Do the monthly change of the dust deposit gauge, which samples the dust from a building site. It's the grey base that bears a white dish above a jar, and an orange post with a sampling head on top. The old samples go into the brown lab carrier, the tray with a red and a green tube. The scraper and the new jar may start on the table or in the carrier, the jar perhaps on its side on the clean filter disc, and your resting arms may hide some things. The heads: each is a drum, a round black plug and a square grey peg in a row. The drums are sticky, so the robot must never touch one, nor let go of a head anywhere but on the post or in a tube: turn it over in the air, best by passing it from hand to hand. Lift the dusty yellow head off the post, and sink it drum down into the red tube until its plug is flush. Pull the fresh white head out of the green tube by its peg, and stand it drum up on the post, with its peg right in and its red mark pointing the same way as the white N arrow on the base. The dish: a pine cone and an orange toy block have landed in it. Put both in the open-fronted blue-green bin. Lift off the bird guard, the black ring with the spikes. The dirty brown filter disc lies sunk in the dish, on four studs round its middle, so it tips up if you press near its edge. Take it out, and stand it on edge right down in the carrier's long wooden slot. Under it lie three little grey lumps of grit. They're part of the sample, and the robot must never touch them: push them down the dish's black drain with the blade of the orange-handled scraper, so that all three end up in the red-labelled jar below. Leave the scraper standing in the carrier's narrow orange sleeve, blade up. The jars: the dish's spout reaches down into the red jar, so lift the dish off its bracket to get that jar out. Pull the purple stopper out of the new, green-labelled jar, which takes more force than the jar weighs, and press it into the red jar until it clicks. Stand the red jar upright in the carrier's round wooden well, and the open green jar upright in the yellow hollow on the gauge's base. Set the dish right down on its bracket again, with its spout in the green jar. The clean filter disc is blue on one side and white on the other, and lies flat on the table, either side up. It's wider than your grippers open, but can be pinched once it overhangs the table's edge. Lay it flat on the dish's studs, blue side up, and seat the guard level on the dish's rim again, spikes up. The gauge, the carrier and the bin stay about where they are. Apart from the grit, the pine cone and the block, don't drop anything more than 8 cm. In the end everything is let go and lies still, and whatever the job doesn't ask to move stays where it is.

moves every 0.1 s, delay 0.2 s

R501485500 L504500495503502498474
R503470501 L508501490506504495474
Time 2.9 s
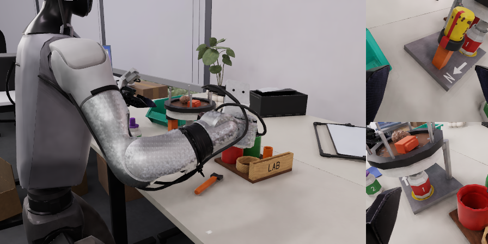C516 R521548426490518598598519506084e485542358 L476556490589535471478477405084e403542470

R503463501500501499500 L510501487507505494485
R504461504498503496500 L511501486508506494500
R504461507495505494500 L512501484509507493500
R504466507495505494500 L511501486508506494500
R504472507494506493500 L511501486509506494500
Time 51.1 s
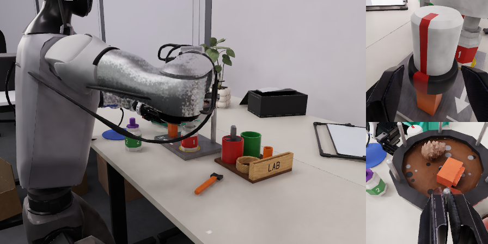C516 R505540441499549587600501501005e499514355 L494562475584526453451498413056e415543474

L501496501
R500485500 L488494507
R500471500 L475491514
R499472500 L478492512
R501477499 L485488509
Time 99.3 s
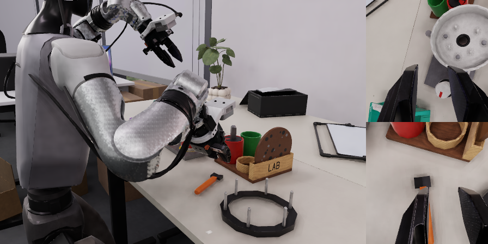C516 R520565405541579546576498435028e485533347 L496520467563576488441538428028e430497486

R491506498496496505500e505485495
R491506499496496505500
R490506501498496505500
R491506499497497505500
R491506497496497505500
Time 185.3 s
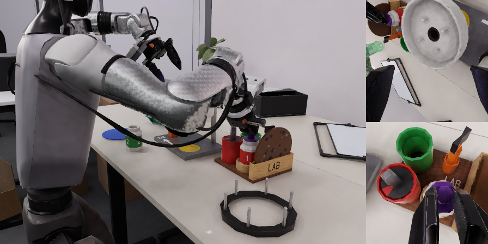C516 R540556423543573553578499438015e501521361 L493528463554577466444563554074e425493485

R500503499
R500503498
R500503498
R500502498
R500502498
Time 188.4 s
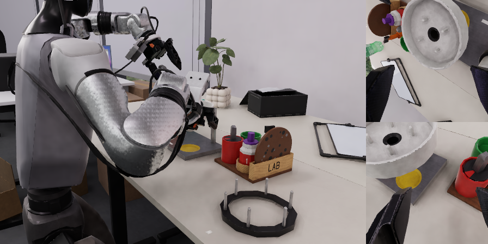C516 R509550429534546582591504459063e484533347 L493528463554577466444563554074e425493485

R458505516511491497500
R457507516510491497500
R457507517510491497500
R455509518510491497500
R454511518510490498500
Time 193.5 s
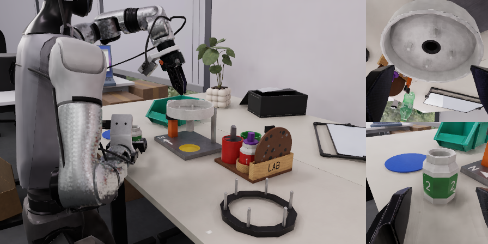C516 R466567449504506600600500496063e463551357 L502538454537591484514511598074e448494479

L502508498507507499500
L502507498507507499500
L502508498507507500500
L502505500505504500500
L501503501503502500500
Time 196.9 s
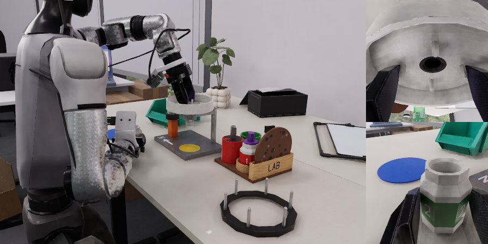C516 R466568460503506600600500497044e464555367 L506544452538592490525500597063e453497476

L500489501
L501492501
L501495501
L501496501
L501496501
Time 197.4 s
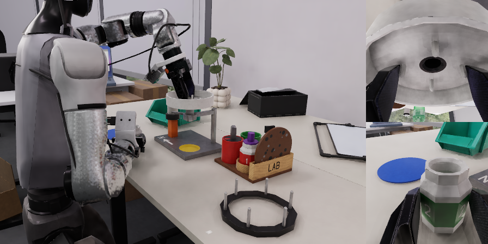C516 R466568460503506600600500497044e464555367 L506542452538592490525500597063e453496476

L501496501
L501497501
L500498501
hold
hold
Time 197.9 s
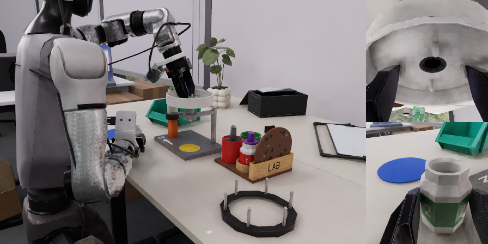C516 R466568460503506600600500497044e464555367 L506541452539592490525501597063e453496476

hold
hold
R501490500
R502480499
R511480496
R522486494501502500490
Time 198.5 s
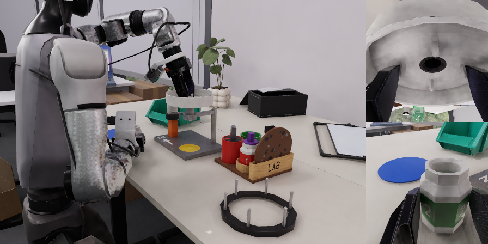C516 R466566460502507600600500498044e466555366 L506541452539592490525501597063e453495476

R534493492
R540494491501503500490
R540495491502504500490
R541495490502504500490
R543496489502504499490
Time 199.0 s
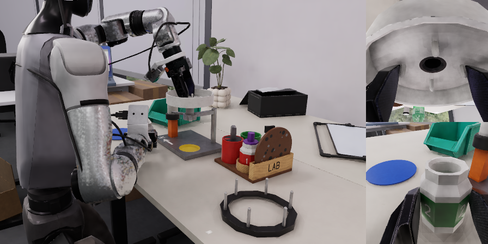C516 R477564456505508600600500495044e470553363 L506541452539592490525501597063e453495476

R541494490502504499490
R543495490502504499490
R542494490502504499490
R541495490502504499490
R530494493502504499490
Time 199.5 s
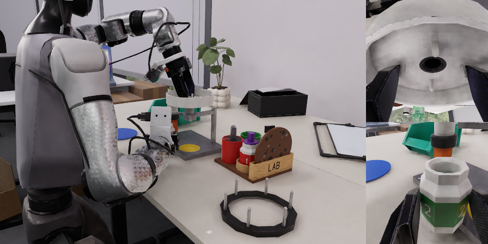C516 R493565452509508599600501491044e474551361 L506541452539592490525501597063e453495476

R527495497502503499490
R525494499502503499490
R523495500502503499490
R517495504502502499490
R512495507502502498490
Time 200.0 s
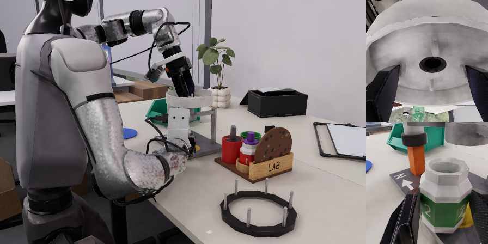C516 R502565450511508599599501488044e477550363 L506541452539592490525501597063e453495476

R511495508502502498490
R509496508
R508496505
R507495502
R506498500
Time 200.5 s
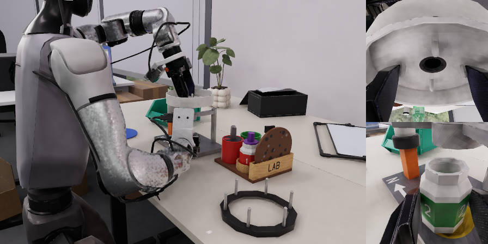C516 R503565453512507599599503488044e478550365 L506541452539592490525501597063e453495476

R506501501
R506502501
R506502500
R506502499
R506502499
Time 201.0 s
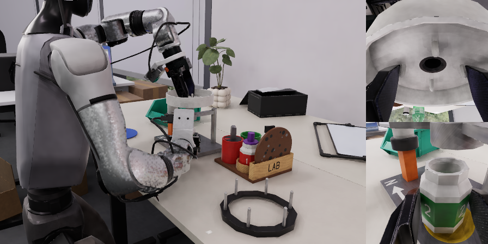C516 R503565454513505599599502487044e478551366 L506541452539592490525501597063e453495476

R506502499
R506502499
R505502498
R504502498
R504502498
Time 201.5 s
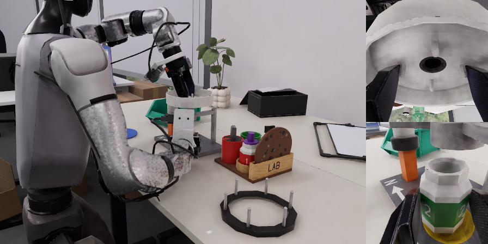C516 R504565454512505599599501488044e478551367 L506541452539592490525501597063e453495476

R503502499
hold
hold
hold
R499499500501499500521
R500499500500500500521
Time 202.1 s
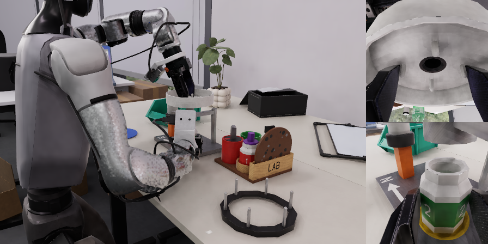C516 R505566454513506599599500487044e478551367 L506541452539592490525501597063e453495476

R500498500500500500518
R499495501
R499496501
R499498501
R499498501
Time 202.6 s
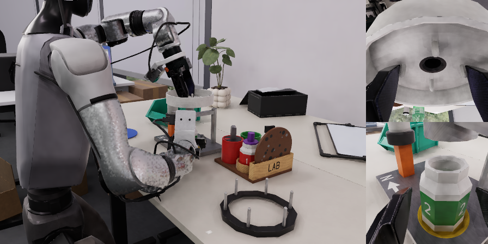C516 R505567453513507599599500487063e478550364 L506541452539592490525501597063e453496476

R498497486 L500505500
R496497471 L500510500
R497496474 L500510499
R499492477 L500512499
R499492473 L500514499
R508493466498504500500 L500518499
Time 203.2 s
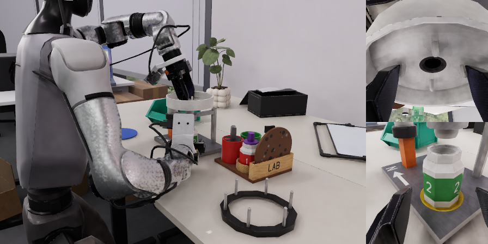C516 R503566445513507599599500487063e476548358 L506543452539591490524501597063e453497477

R517489467497508500500 L500518499
R524487468495510500500 L500512499
R526488467494511501500 L500506499
R527487467493511501500 L500503499
R519490478496508501500 L500503499
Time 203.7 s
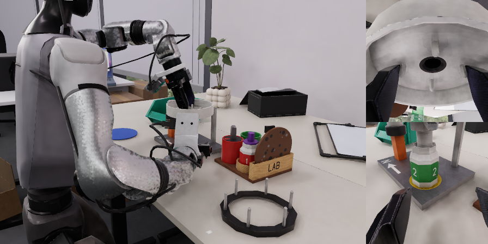C516 R509563430522514597598498479063e475541348 L506548452539591489524501597063e453500477

R518489476496508501460 L500502499
R517489470496508502460
R520486462495509502470
R516487475498507501489
R515485475499506500500 L500501499500500501514
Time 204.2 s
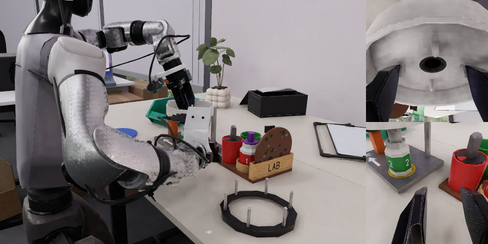C516 R517559416533523591594498466023e474530339 L506548452539591489524501597063e453500477

R514485470498505501500 L500501499500500501513
R515484461496506501500 L499502499500500501510
R513484474499504500500e492482492 L497502495
R513483473499504500500e491484493 L497502496
R512485468498504501500 L498502497
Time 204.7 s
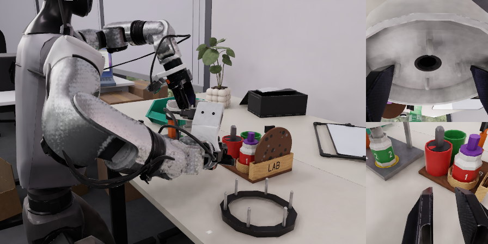C516 R520555403538528588592500461021e470520334 L507548453540591491523499597074e453500477

R512486458496505502500 L498502498
R513486471499504499500 L498501498
R512487471499503499500 L495494499
R510492465497502500500 L492487500
R509494455496503502500 L491480501
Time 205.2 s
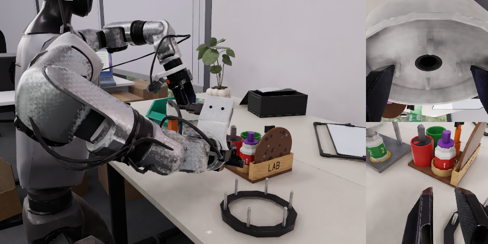C516 R522551392540531586591501458021e467514332 L506548453539592491523500597074e453499477

R509498454495503502500 L494477502498498498500
R509502455495503501500 L494478501497498498500
R508504462495503501500 L496482501497497498500
R506513464495504501500 L501486498493494497500
R505520464494503501500 L505489496488490496500
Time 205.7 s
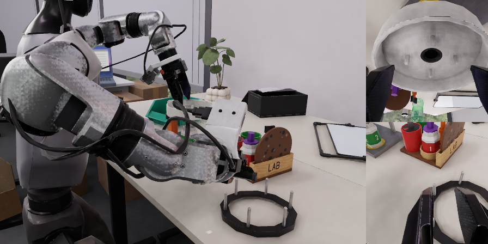C516 R523553375539539583590503456021e464512332 L502541453539592489523502597074e450496478

R504520471494503501500 L507491497489490496500
R501526473493503502500 L506492497490491496460
R501526478493502502500 L506492497491492497460
R502527478493503502500 L506493498491492497460
R500525479493502502500 L506493498492493497460
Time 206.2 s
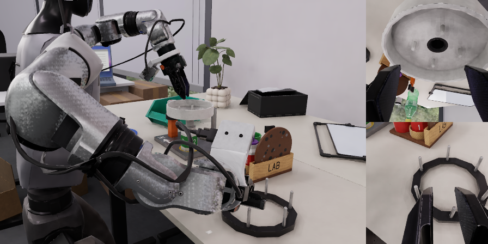C516 R525560366541543581589501454021e465517332 L503539452543589482512514598043e448496480

R499521481494502502500 L505493500494493497470
R499514485495502501500 L504493500496495497487
R499508489496502501500 L505492499492492497500
R500503492 L507491500487488496500
R501501492 L508489501483484496500
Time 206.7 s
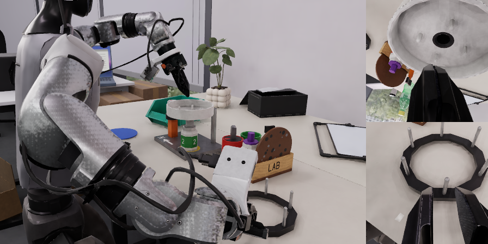C516 R524567362541547578589500454021e466522333 L505538451547586478502524597000e446497481

R501501492 L509487502482483496500
R501501493 L507489501488488497500
R501500495 L506490504489489497500
R502499497 L505490506489489498500
R501499498 L505490507489488498500
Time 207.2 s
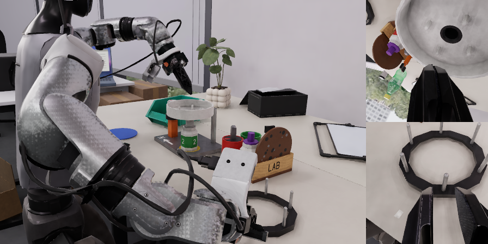C516 R524568361541548577588500453021e466522333 L506536452552581472486540590000e443498483

L505490503492493498500
L504492502496496498500
L503493501498498498500
L502494501
L502494501
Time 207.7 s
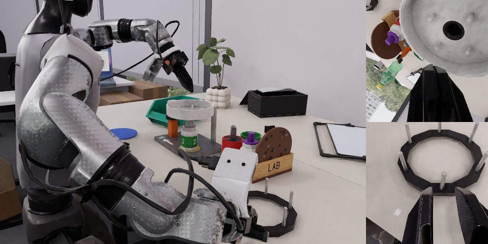C516 R525568361542549577588499453021e466522333 L507536453555578470478548585000e441499483

L502494501
L502495501
L501497501
L501498501
hold
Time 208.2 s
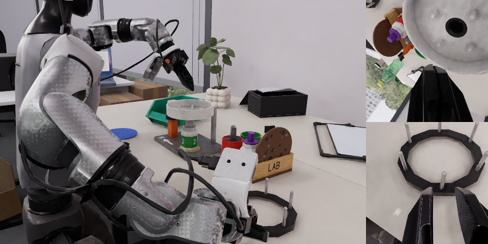C516 R525568361542549577588499453021e466522333 L507534453556577469478549584000e441499484

L501498505495494501500
L501497509489488502500
L501497514485484503500
L501498515484483503500
L499499517484483504500
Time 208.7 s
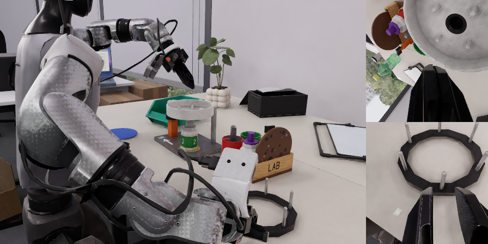C516 R525568361542549577588499453021e466522333 L508533456558575469468557576000e439499484

L498500519484483505500
L496501520485483506500
L495503521485483507500
L493506522485483508500
L492507523485483508500
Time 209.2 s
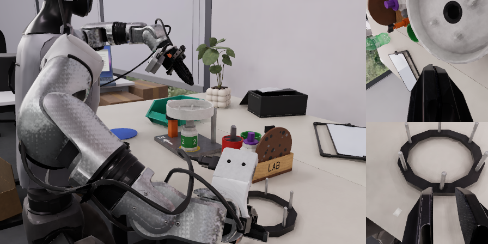C516 R525568361542549577588499453021e466522333 L507533465562572468447568550000e434501486

L490508524486483509500
L489509525486484509500
L487510525486484510500
L486511525486483510500
L485511525486483510500
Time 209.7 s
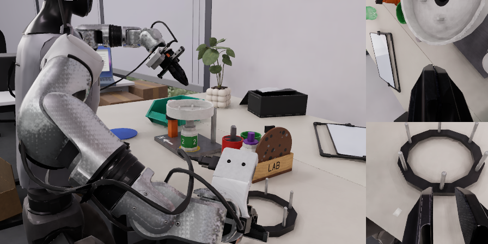C516 R525568361542549577588499453021e466522333 L502536477561573469428567517000e429502487

L484513525486483510500
L482515525487483511500
L481516525487483511500
L479518524487484512500e491508501
L477519524487484512500
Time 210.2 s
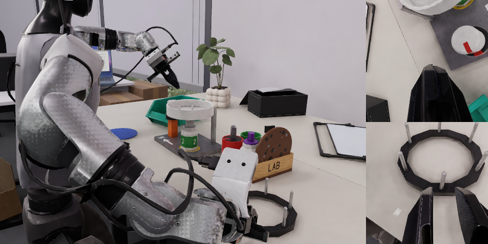C516 R525568361542549577588499453021e466522333 L495541487557576470418557488000e426503487

L476517523488483510500
L476516522488483509500
L473522520488483511500
L471525518488484512500
L479517512492489509500
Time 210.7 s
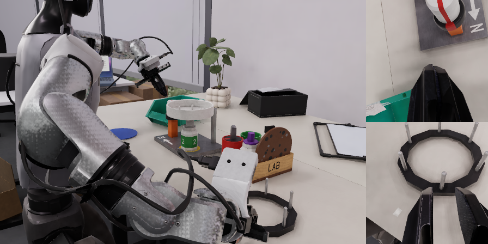C516 R525568361542549577588499453021e466522333 L483551497551580469417535456000e422506487

L479519510492490508500
L475523510491488509500
L477522509493490508500
L476522508493490508500
L474524506493490508500
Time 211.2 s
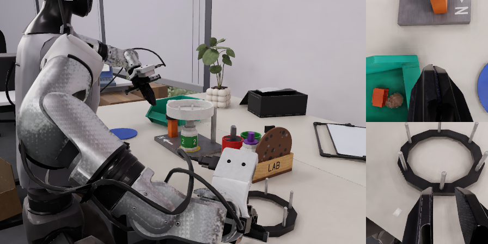C516 R525568361542549577588499453021e466522333 L475558500547582467422520441000e420508487

L473526505492489509500
L477521504493491507500
L481517504495493506500
L484516502496495505500
L486513501497496504500
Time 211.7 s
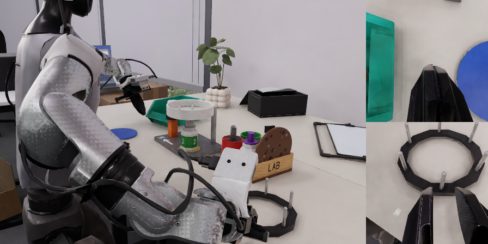C516 R525568361542549577588499453021e466522333 L466567502544583465430507429000e418510487

L488512501497496504500
L489510500497497503500
L489510501498497503500
L489510500498498503500
L489510500498498504500
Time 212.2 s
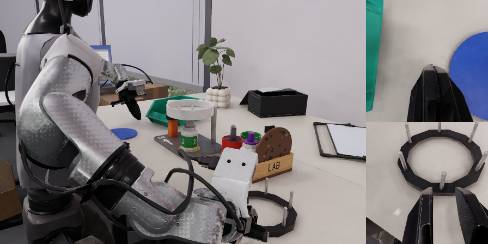C516 R525568361542549577588499453021e466522333 L463570503543583464434502425000e418512487

L491508500498498503500
L492506500499499503500
L494505500
L494505500
L494504500
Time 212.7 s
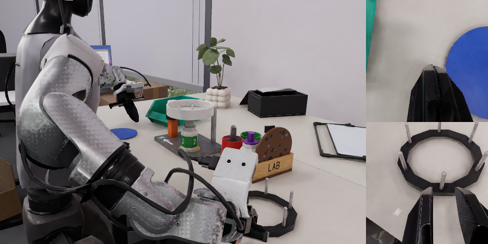C516 R525568361542549577588499453021e466522333 L461572503542583463435499424000e418513487

L494504500
L495503499
L497502500
L498501500
hold
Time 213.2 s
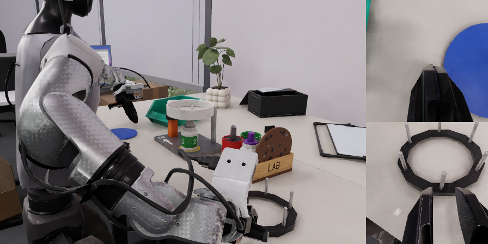C516 R525568361542549577588499453021e466522333 L460573503541583463435498424000e418513487

hold
L499503501500500499500
L499506501500500498500
L501507502499499497500
L504506501499499496500
L504505501500499497500
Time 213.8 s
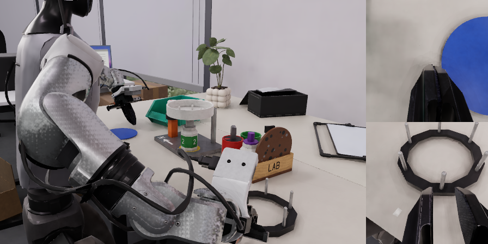C516 R525568361542549577588499453021e466522333 L459575503541583463435498424000e418515487

L503503501
L503504500
L503506500
L503505500
L503505501
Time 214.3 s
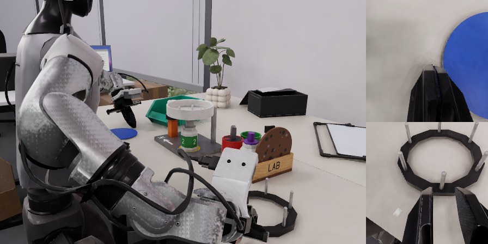C516 R525568361542549577588499453021e466522333 L459578503542583462435499424000e419517487

L500500500500500500500
L500500500
hold
hold
L497501495
